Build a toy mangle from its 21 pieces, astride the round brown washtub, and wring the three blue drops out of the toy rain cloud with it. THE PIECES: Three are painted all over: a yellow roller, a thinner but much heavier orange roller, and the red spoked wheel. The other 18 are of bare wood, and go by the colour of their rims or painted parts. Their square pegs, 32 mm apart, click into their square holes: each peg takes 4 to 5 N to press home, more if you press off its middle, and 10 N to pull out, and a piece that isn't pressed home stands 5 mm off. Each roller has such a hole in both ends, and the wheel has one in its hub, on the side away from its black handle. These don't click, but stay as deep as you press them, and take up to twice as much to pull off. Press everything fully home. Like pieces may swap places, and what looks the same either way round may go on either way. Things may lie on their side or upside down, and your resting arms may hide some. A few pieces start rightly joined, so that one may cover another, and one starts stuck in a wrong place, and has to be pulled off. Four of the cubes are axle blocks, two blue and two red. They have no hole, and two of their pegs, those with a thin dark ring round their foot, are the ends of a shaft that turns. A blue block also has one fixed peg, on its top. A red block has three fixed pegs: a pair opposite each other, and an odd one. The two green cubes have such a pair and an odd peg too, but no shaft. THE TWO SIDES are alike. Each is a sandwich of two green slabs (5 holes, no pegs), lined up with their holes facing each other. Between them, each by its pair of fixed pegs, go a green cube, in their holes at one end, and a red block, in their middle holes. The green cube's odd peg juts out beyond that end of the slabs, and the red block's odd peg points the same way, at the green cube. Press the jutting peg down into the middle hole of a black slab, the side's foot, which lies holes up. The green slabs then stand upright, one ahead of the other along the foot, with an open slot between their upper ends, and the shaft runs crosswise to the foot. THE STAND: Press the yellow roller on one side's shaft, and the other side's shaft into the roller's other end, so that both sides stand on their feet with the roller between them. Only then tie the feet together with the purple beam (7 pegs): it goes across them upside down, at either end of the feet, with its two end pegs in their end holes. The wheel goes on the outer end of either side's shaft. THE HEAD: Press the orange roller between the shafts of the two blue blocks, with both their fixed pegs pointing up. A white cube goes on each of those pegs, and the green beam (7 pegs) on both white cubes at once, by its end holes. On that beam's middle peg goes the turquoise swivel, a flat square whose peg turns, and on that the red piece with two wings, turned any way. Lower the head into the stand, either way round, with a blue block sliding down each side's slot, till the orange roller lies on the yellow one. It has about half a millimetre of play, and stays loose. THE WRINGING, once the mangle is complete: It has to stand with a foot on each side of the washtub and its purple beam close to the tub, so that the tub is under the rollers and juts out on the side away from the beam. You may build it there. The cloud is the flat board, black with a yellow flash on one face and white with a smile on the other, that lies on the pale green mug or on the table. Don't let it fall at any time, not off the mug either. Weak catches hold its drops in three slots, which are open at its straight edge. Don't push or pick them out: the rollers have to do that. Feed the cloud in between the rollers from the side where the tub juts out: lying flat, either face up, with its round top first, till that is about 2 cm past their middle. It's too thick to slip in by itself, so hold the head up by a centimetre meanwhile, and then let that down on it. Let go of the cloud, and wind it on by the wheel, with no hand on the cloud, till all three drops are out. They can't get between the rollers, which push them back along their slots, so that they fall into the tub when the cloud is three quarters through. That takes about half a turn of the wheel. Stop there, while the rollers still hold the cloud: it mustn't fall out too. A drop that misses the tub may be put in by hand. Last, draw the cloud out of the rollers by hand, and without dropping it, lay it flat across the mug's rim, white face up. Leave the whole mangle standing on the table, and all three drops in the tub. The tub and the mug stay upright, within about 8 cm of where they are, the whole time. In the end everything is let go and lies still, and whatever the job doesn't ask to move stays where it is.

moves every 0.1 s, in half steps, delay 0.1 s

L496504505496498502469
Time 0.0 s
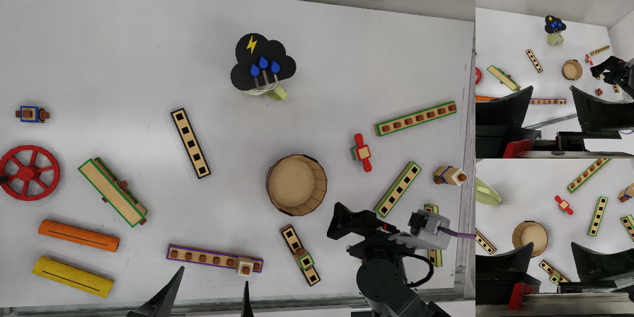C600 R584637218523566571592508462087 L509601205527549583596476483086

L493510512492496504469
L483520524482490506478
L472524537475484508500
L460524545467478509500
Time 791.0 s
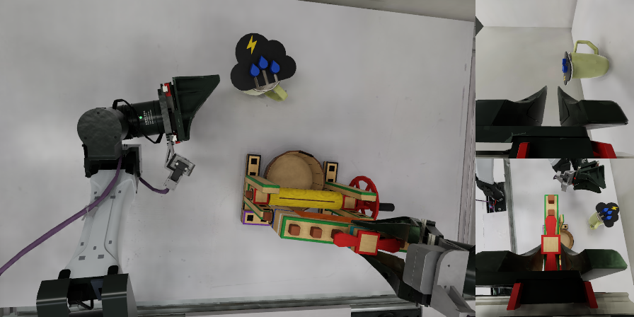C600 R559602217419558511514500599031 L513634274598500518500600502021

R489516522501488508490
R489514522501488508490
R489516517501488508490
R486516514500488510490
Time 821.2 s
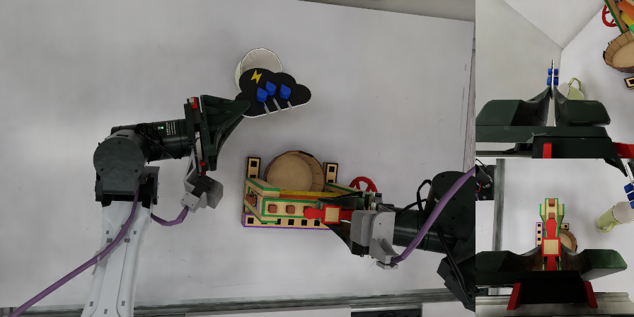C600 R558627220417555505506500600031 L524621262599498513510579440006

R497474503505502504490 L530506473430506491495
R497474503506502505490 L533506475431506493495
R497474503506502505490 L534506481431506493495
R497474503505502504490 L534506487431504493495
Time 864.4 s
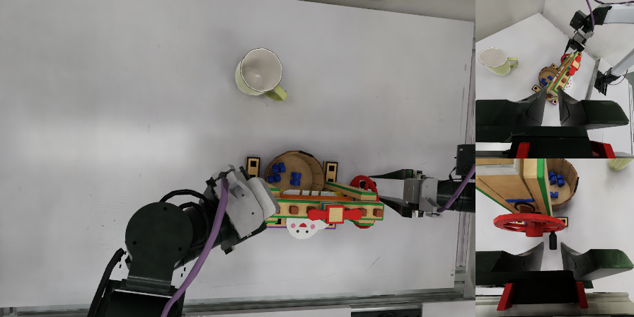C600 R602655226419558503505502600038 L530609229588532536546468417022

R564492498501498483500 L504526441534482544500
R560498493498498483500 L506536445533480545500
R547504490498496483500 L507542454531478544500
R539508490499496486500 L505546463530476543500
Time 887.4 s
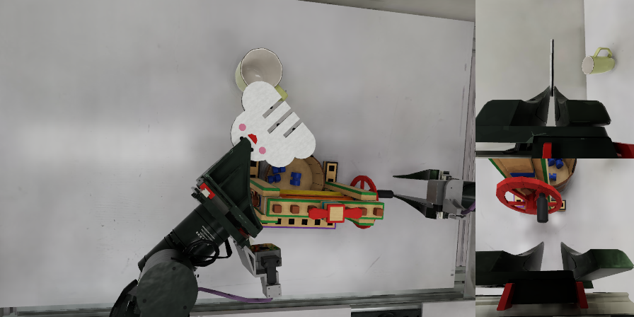C600 R613653226424565504505500600038 L521603250575513565492599490006

L512518564512536495495
L512512554512532495495
L508524556511530496495
L511534553511532496495
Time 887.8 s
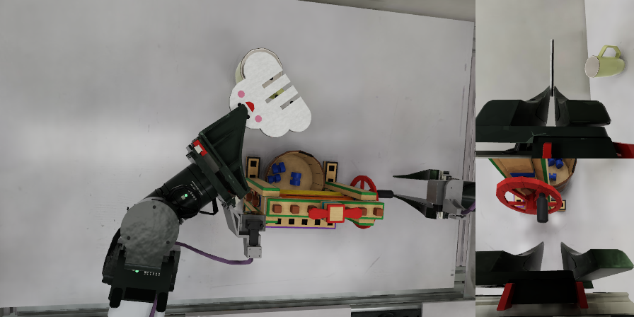C600 R613653226424565504505500600038 L521607260581509558494600492006

L512526546511528496495
L508542550509526495495
L506550549507526495495
L509540543507526495495
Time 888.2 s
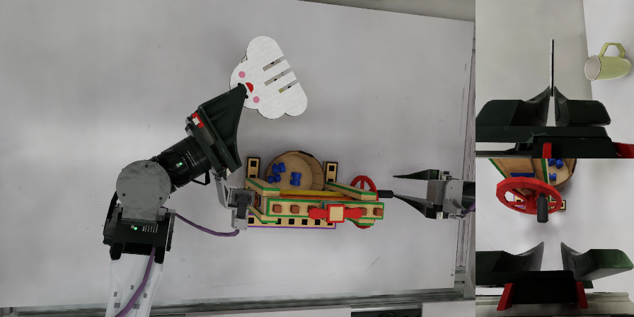C600 R613653226424565504505500600038 L522613268586506551495600496006

L507554545504524495495
L508564540502524494495
L509560536502522494495
L507570532501520496495
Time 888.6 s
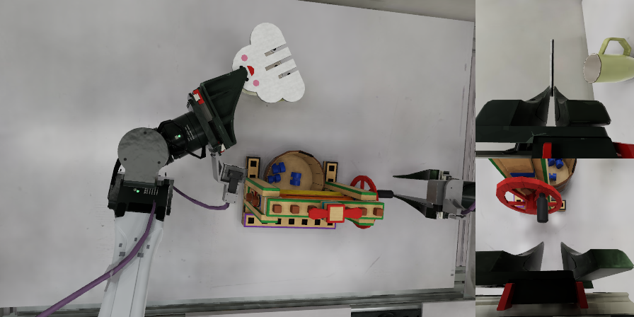C600 R613653226424565504505500600038 L523620276590503544497600499006

L505568522500518497495
L505558519501518496495
L503552515500516497495
L501550511500514497495
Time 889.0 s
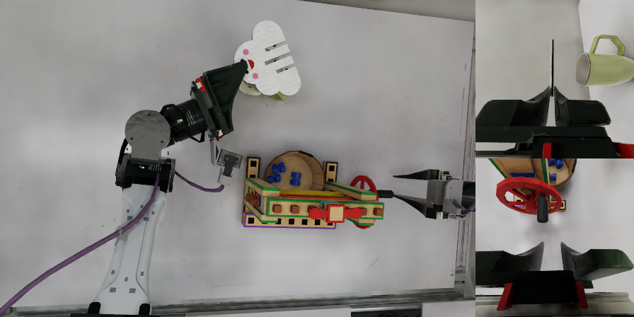C600 R613653226424565504505500600038 L525628280592501539498600500006

L498546506498512499495
L497542503498510499495
L497542503496510499495
L497542503496510499495
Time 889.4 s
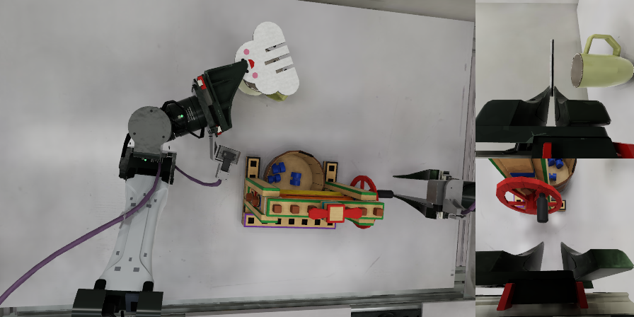C600 R613653226424565504505500600038 L525632281593500537499600502006

L496538505496510499495
L496540502494510501495
L496542502494508501495
L494540501494508501495
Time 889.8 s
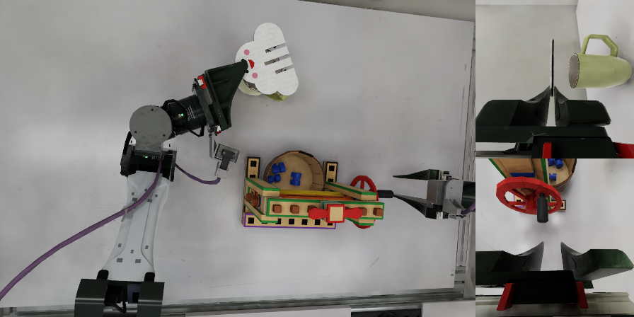C600 R613653226424565504505500600038 L526634281593500536499600502006

L494536501494508501495
L494534501494508501495
L494530501494508501495
L494530501494508501495
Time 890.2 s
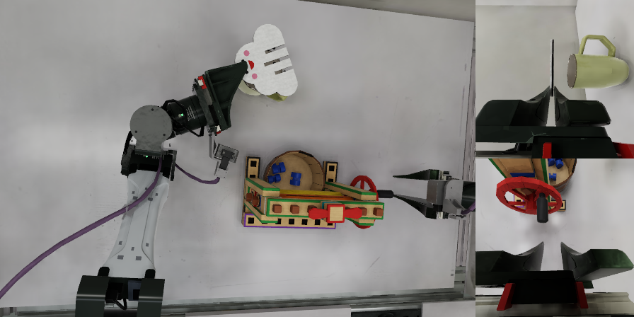C600 R613653226424565504505500600038 L526635281593500536499600502006

L494530501494506501495
L493532502494506501495
L493532502494506501495
L493532502494506501495
L493532502494506501495
L493532502493506499495
L494530501493506499495
L496520499494504501495
L500506497
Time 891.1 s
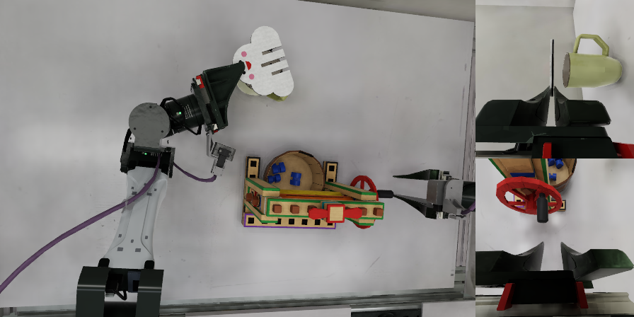C600 R613653226424565504505500600038 L525638282594500534499600500006

hold
hold
R501492498500500500522 L497504497
R503482500498502499522 L495508496
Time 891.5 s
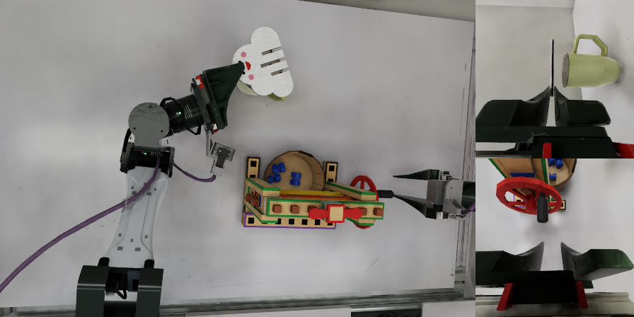C600 R613653226424565504505500600041 L525638281594501534499600500006

R498460499499506494515 L494516495
R494436501500510490500 L494526495
R487414500501514486500 L494532495
R481396498501516483500 L495540493
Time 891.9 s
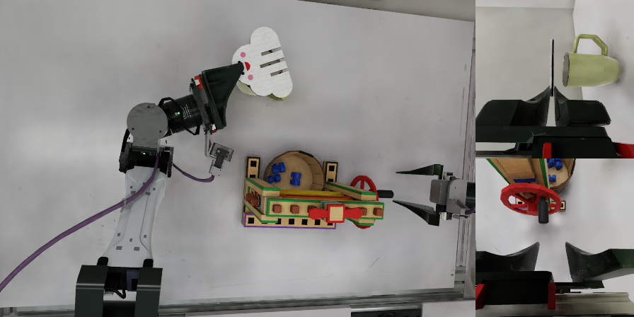C600 R613649226425566505507501600060 L525639281594500534499600501006

R480406496500516484500 L495540493
R474416491496516486500 L495534493
R468424489493518489500 L495530493
R465430489492516491500 L498528493
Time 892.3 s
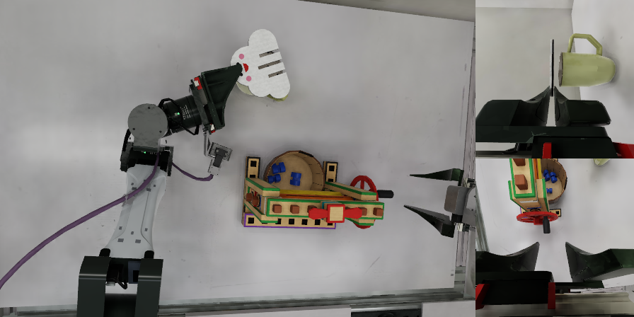C600 R609635226430571510513498599060 L525641281594500533499600502006

R453428488497512495500 L498528493
R445430486498510499500 L498526493
R443438484500506503500 L498526493
R433446487502502507500 L498524493
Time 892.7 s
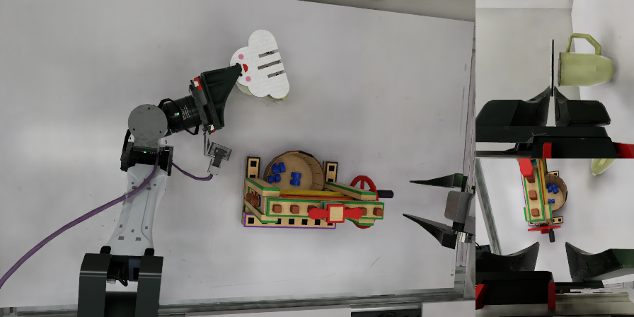C600 R601626224431572510515501599060 L525642281594500533499600502006

R426454489503500513500 L498524493
R424460492504498517500 L498524493
R414468494508494522500 L497518495
R408476499508492528500 L498510496
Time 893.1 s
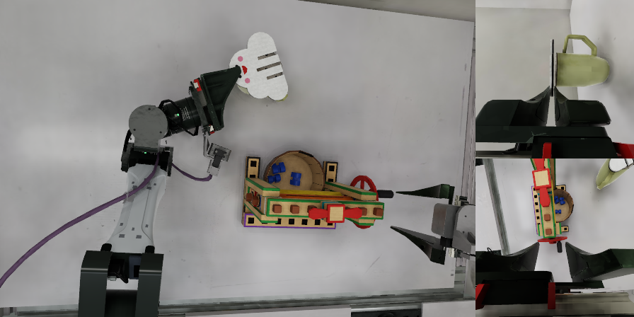C600 R590621220429570507513504599060 L524644281594500533499600501006

R413486499508492528500
R419496504507494526500
R431498508508496525500
R440496510509496523500
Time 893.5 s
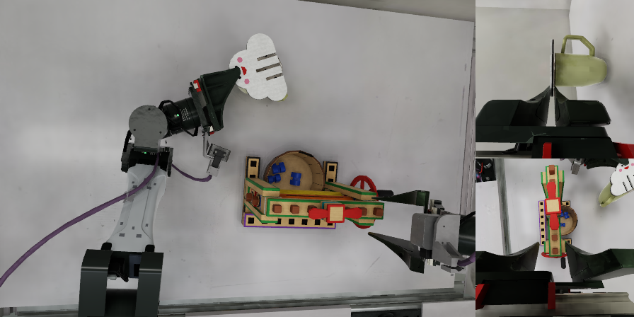C600 R579622218423564503508505600060 L524645281594501533499600500006

R451492512510498519500
R457490511512498517500
R463490511510498516500
R464490509509498515500
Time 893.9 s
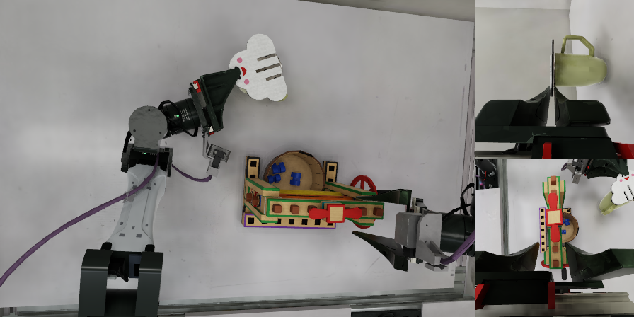C600 R573624218420560503507505600060 L524645281594500533499600501006

R467492509509498515500
R472492508508498512500
R474494507508498512500
R474490507508498512500
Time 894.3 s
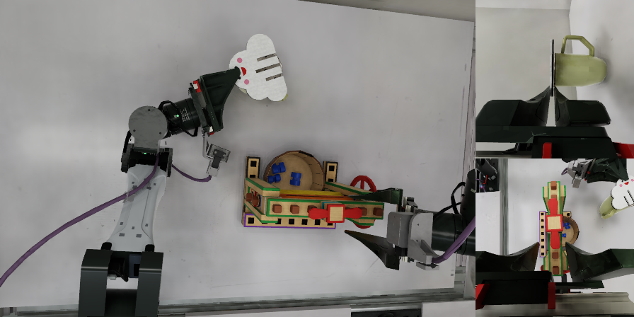C600 R570625218419558503507504600060 L524645281594500533499600501006

R476492507508498512500
R479490506507498511500
R482486506508498509500
R485486506508498509500
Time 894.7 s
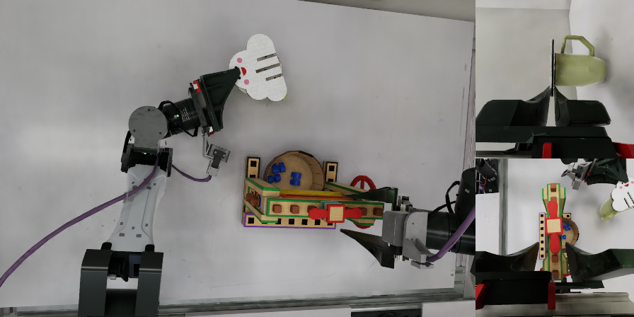C600 R569625218418557503507504600060 L524645281594500533499600501006

R486486504508498509500
R486486504506498508500
R487486503506498508500
R487486503506498508500
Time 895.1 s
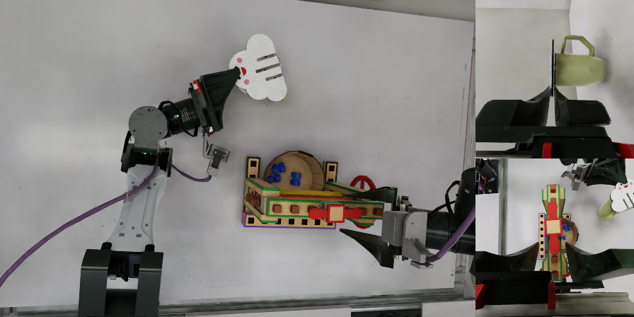C600 R569625218418557503507504600060 L524645281594500533499600501006

R487486503506498508500
R487486503506498508500
R487486503506498508500
R487486503506498508500
R489488501506498508500
R493492502505498507500
R496496502
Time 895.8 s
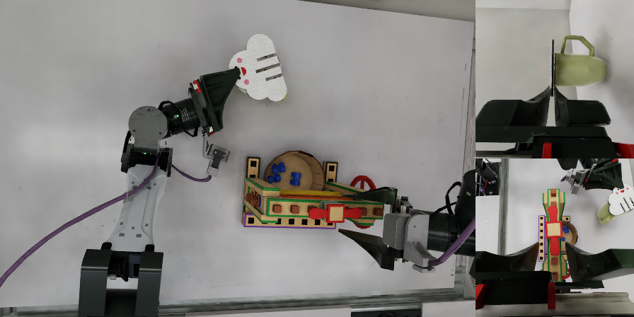C600 R567624218416555504506502600060 L524645281594500533499600501006

R497500503
hold
hold
hold
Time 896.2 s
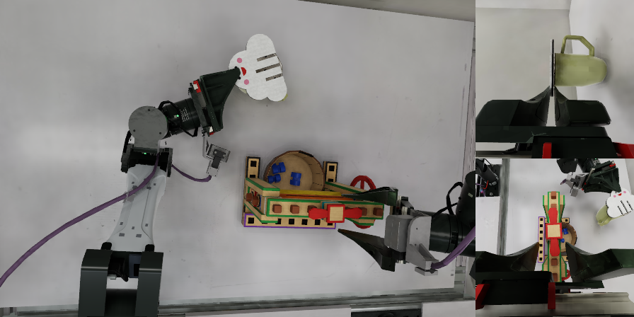C600 R567623219416554504505501600060 L524645281594500533499600501006

R497504503500500500492
R495504503500500500492 L500502500
R486508504500500500494
R481512505 L500502500
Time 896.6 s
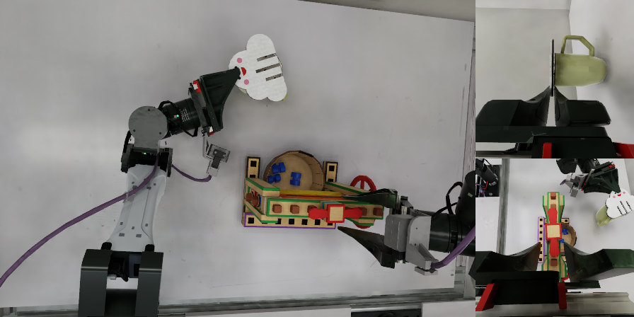C600 R567623219415553504505500600052 L524645281594500533499600501006

R476518507
R475520508500502500500
R477524512 L499502502500500500518
R479526513 L500502500500500500519
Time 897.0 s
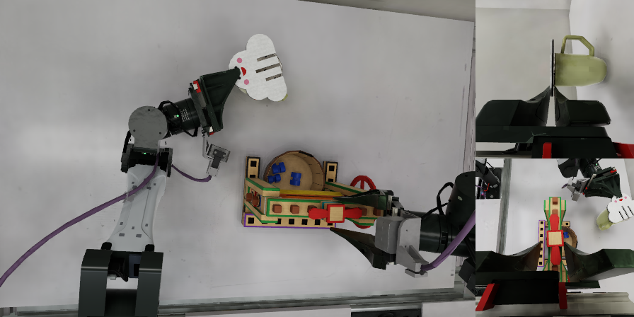C600 R563624218415552503504500600052 L524645281594501533499600500006

R483522514 L500500500500500500516
R487522515 L500486503508500499500
R493524515499504494500 L502484504508500499500
R499524514499504494500 L502484504508500499500
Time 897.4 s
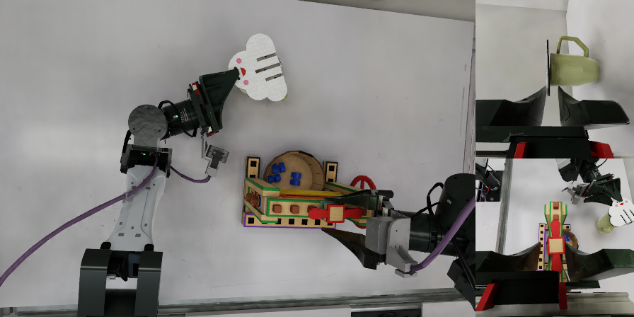C600 R560625218414550503504500600052 L524647280594502533499600496023

R501524514499504494500 L497484503508500499500
R504524514498504493500 L493484502508500499500
R504524514498504493500 L484484497508500499500
R504524514498504493500 L474484494508498499500
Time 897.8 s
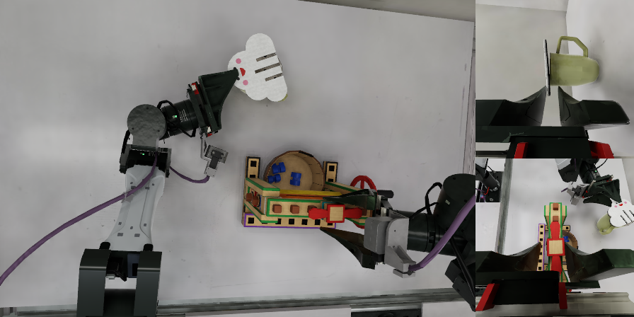C600 R559625218413550503504499600052 L523648280595503532499600496023

R504522514498504493500 L462480490511500499500
R504522514498504493500 L460468488514500499500
R504524514498504493500 L468454492520502498500
R504524514498504493500 L475444493523502498500
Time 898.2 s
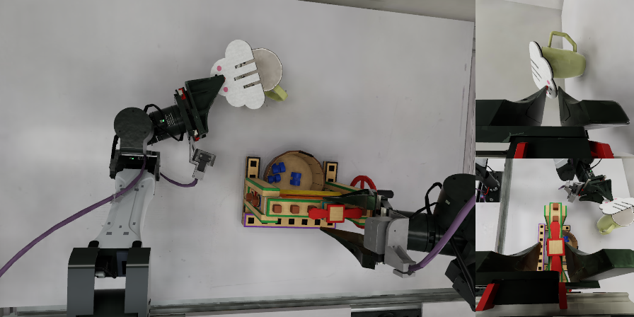C600 R559625218413550503504499600052 L517653278594505534498599489023

R504522514498504493500 L484434495525502497500
R504524514498504493500 L488432495527502499500
R504524514498504493500 L488430498527502499500
R504522514498504493500 L492430501528502500500
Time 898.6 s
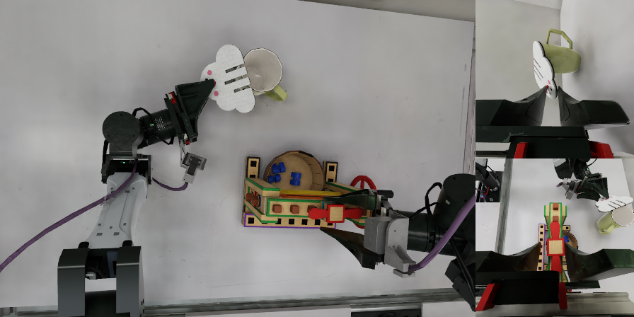C600 R559625218413550503504499600052 L513654276594505533499599487023

R504522514498504493500 L490432502528502500500
R504524514498504493500 L490434500527502499500
R504522514498504493500 L492436501527502499500
R504524514498504493500 L496436502527502499500
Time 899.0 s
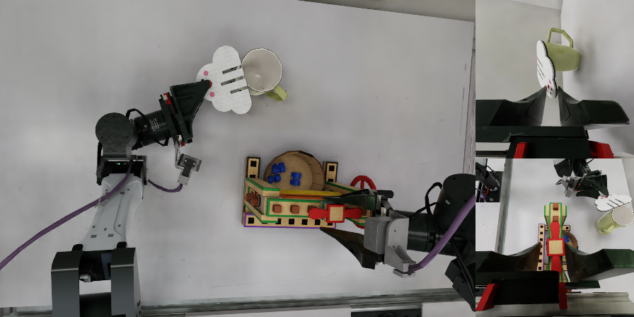C600 R559625218413550503504499600052 L510654275594505533499599488023

R504524514498504493500 L497436503526500500500
R504522514498504493500 L502438504526500500500
R504522514498504493500 L503438505526500500500
R504522514498504493500 L502438507526500500500
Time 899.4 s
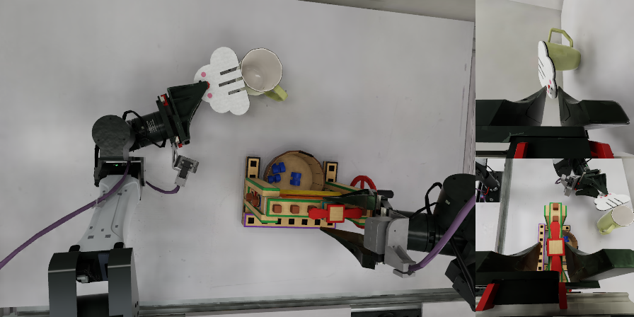C600 R559625218413550503504499600052 L510653275594504533500599488023

R504524514498504493500 L502438507526500500500
R504522514498504493500 L502438507526500500500
R503522513498504493500 L502438507526500500500
R504520511499504494500 L502438507526500500500
R504520511499504494500 L502442507526500500500
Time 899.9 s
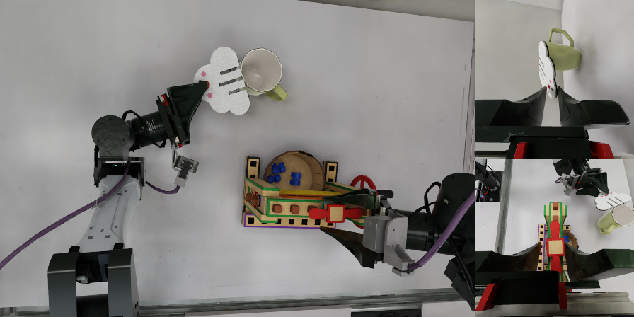C600 R559625218414550503504500600052 L510652275594504533500599490023

R504520511499504494500 L502454507520500501500
R504520511498504493500 L502474507513500500500
R504520511498504493500 L502486507508500499500
R505518509498504493500 L502488507507500501500
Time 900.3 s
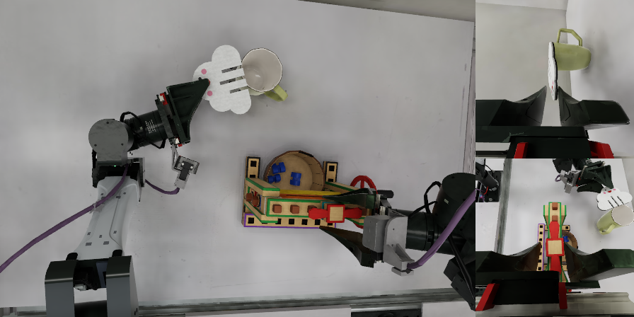C600 R559626219414550504504499600052 L510647275594502533499600496023

R504516508499502494500 L502490507507500501500
R504514508 L502492507
R502514507 L502490507
R502514507 L502492507
R504514508 L501490506
R502514507 L502492507
R502514507 L502490507506500499500
R502514507 L502492507
R504514508 L501490506
R504514508 L502492507
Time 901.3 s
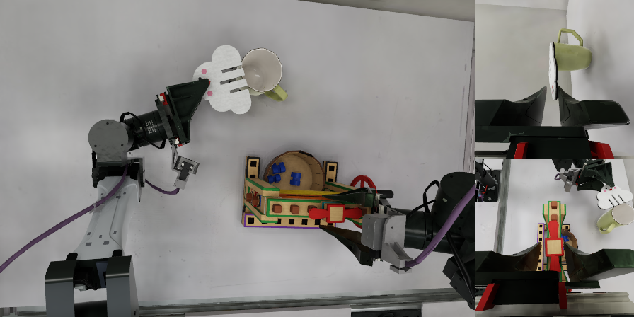C600 R559626219414551504504500600052 L510647275594501533499600497023

R502512507 L502492507
R503508505 L502492507
R503506505 L502492507
R502506504 L502492507
R502506504 L502494507
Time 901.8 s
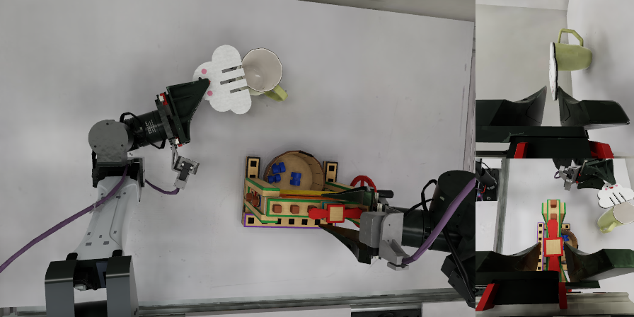C600 R559627219414551504505500600052 L510646275595501533500600498023

R502506504 L501496506
R502506504 L502500504
R502506504 L500504503
R502506504 L500506503
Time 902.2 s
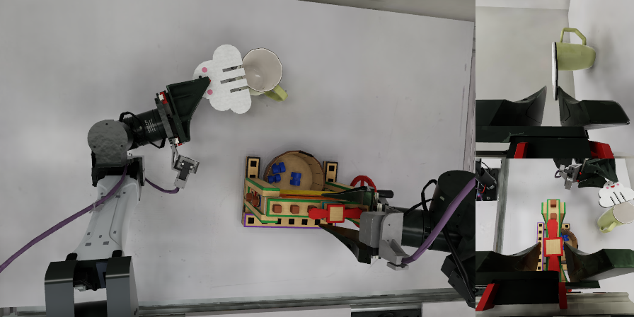C600 R559627219415552504505500600052 L510645275595500533500600500023

R502504504 L500506503
L500506503
L500506503
L500506503
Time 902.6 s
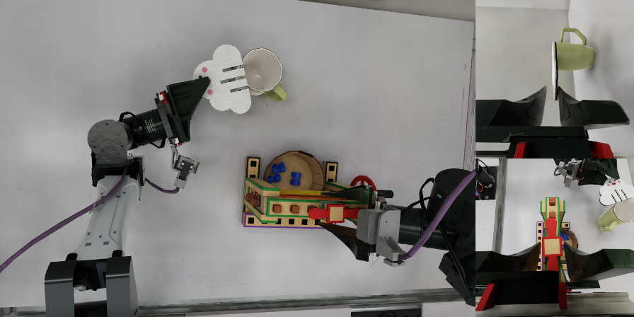C600 R560628220415553504505501600052 L510645275595500533500600500023

R500496500 L500506503
R500496500 L502508501
R500496500 L502508501
R500496500 L502508501
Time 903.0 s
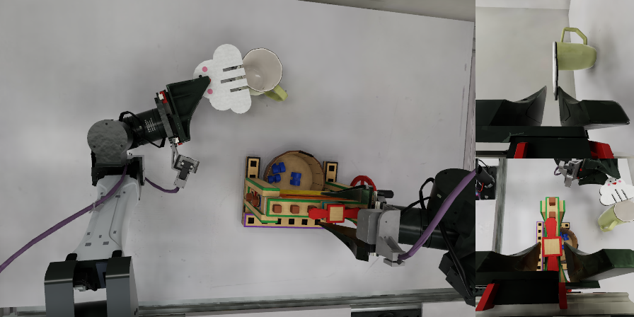C600 R560628220415553504505500600052 L510644275595500533500600500023

R500496500 L502508501
R500496500 L500510500497500500476
R500496500 L500510500497500500476
L500510500499500502487
R500496500 L500510500497500500495
